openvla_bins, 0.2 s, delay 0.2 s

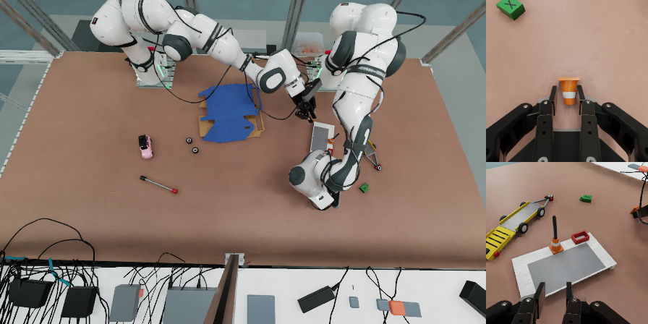R 344 -216 938, 59 67 44, -64 72 -25, 28. L 417 183 908, 65 39 66, -25 92 -30, 30. Camera 932, 1 -32 -95

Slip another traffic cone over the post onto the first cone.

128 128 128 128 128 128 81 128 128 128 127 128 128 1
